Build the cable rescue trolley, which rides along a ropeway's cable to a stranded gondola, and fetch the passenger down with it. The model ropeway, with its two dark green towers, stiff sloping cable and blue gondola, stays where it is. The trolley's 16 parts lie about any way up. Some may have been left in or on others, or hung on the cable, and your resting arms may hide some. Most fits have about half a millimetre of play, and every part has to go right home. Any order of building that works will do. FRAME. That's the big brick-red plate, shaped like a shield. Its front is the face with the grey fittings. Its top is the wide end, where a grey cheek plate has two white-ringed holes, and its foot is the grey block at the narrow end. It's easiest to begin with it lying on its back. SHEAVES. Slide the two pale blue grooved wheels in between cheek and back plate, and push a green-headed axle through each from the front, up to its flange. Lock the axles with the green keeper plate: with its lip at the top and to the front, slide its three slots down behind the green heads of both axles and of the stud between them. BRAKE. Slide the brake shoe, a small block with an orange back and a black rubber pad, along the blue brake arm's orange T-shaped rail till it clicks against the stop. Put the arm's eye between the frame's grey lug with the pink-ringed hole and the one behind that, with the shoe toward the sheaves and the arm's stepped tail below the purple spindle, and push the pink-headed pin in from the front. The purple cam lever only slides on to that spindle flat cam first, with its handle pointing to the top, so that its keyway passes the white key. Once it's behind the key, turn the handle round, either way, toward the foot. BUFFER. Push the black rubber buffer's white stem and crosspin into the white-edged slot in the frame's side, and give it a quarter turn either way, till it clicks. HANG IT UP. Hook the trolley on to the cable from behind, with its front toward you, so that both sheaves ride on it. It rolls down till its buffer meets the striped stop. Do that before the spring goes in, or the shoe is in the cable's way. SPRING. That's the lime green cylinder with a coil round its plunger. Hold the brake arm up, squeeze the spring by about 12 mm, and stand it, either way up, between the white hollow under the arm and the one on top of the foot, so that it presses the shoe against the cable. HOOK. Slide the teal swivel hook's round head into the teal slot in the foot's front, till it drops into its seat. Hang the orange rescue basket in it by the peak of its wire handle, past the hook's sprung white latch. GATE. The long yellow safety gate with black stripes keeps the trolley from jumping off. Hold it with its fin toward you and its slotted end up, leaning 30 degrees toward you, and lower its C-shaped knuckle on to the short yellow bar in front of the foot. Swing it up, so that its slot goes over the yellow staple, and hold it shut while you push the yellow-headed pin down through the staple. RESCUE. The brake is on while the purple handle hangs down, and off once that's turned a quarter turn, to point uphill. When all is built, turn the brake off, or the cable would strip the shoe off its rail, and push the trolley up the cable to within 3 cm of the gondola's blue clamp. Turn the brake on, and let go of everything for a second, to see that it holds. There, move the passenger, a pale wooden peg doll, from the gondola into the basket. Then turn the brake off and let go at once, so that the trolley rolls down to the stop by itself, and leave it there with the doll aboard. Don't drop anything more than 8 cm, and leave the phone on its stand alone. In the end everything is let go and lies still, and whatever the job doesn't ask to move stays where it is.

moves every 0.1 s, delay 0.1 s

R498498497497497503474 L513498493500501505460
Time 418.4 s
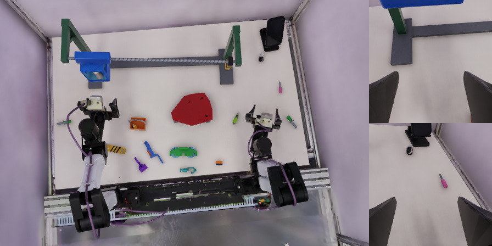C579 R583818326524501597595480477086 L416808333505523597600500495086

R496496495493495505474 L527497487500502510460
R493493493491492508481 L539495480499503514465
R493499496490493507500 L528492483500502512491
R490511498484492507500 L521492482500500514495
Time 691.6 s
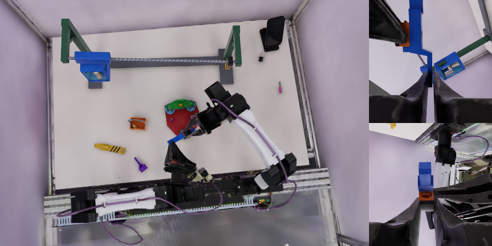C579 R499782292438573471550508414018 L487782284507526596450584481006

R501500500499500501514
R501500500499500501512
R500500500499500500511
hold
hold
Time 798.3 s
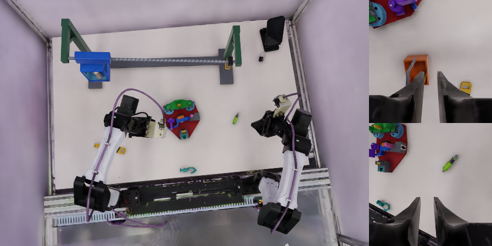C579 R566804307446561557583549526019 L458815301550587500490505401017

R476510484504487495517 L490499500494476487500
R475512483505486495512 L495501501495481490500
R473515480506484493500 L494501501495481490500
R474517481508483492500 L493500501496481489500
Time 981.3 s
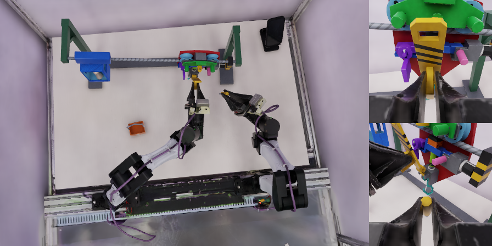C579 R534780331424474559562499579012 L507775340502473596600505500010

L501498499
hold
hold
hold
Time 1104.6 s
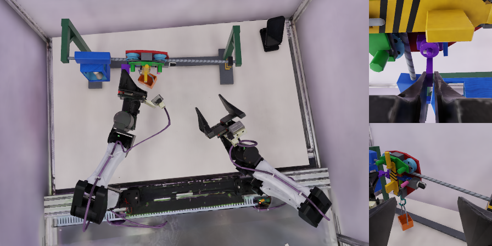C579 R517752314454458578586501552086 L444767347514491599482598512008

R502500502 L481499496
R502500502 L484500496
R501500502 L486500496
L486500496
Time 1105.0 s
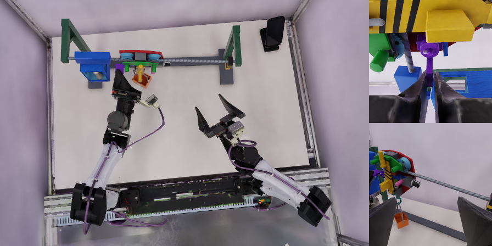C579 R517752315455458578586501551086 L440766346514490599482598512008

L486500496
L486500495
L489501496
L492501496
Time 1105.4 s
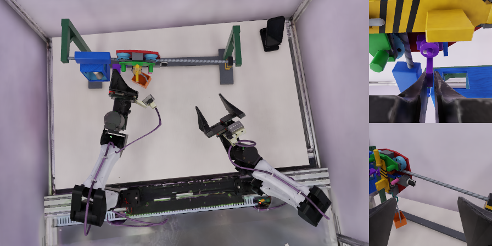C579 R517752315455458579587501550086 L437766346514490599481597512008

L494501496
L494501496
L494501496
L495501496
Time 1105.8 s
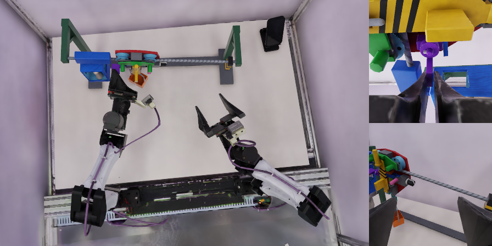C579 R517752315455458579587501549086 L437766346514490599482598512008

L495501497
L498501498
hold
hold
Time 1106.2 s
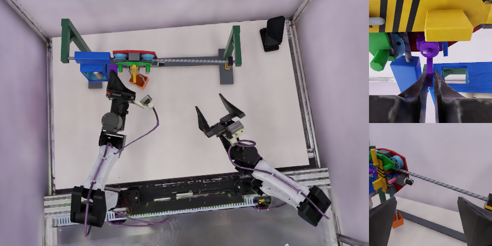C579 R517752315455458579587501549086 L435766346513489599483598513008

hold
hold
hold
hold
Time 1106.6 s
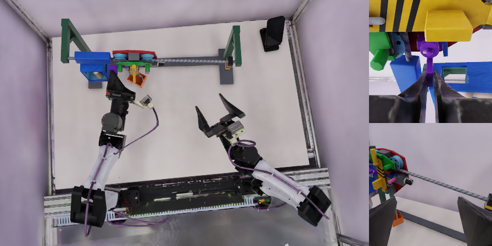C579 R517752315455458579587501549086 L435766345513489599483598513008

hold
hold
hold
hold
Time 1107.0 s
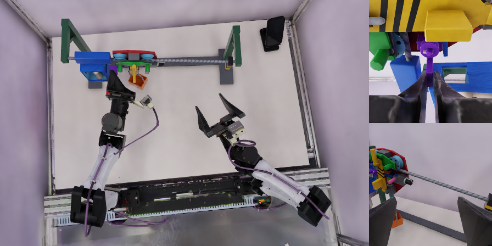C579 R517752315455458579587501549086 L435766345513489599483598513008

hold
hold
hold
hold
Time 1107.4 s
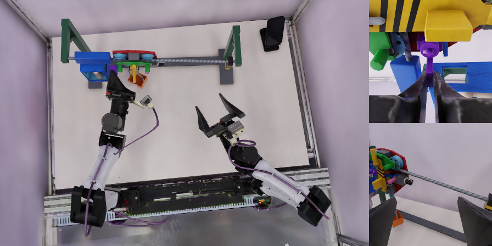C579 R517752315455458579587501549086 L435766345513489599483598513008

hold
hold
hold
hold
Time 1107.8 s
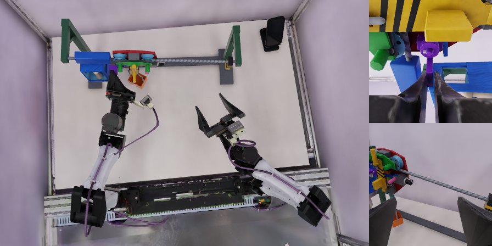C579 R517752315455458579587501549086 L435766345513489599483598513008

hold
hold
hold
hold
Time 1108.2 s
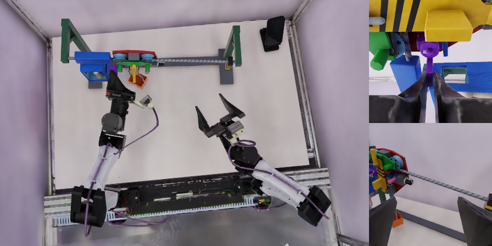C579 R517752315455458579587501549086 L435766345513489599483598513008

hold
hold
hold
hold
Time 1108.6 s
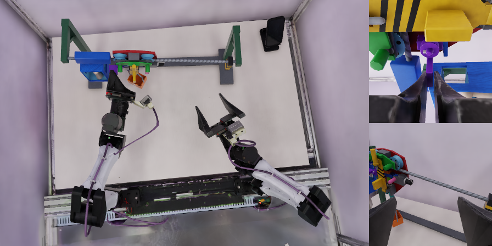C579 R517752315455458579587501549086 L435766345513489599483598513008

hold
hold
hold
hold
hold
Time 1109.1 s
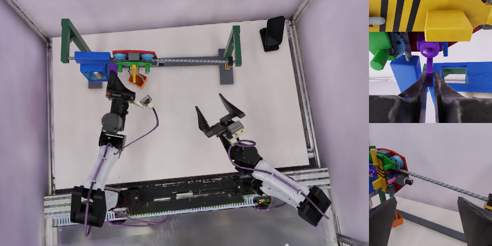C579 R517752315455458579587501549086 L435766345513489599483598513008

hold
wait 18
L501502500500501493500
L501503500500502486500
L501504500500503480500
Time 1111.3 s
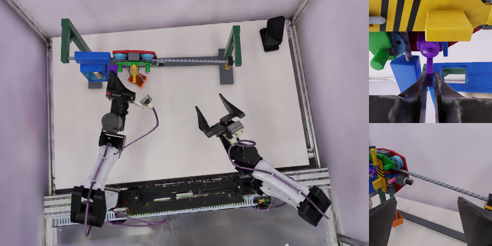C579 R517752315455458579587501549086 L435766345513488598485598514008

L501505501500503476500
L501505501500504474500
L502505502500504473500
L502505502500504473500
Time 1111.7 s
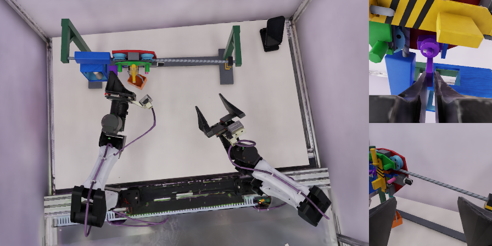C579 R517752315455458579587501549086 L435767345513486598505599513008

L502505502501504473500
L503506503501504472500
L503505503501503472500
L503505503501503472500
